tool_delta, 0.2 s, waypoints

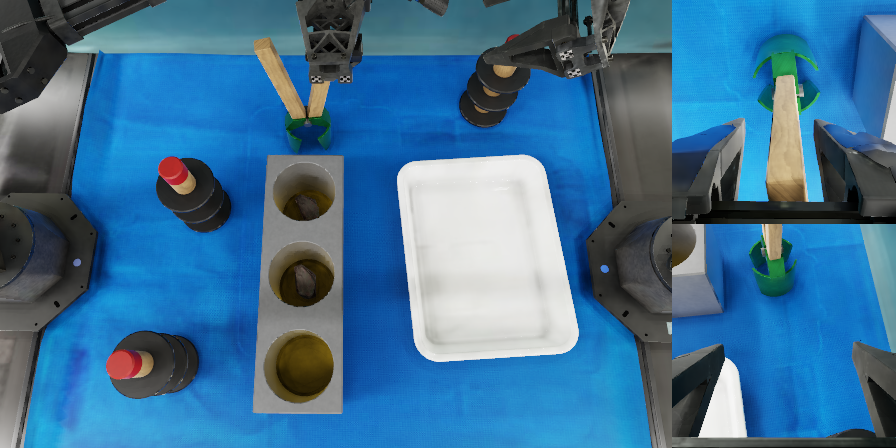R 170 409 346, -79 61 9, 12 1 99, 70. L -6 482 358, 5 100 -2, -3 -2 -100, 37. Camera 676, -1 96 29, 100 1 0

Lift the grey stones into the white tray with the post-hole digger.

R522501528505492498500 L490501490496513504508
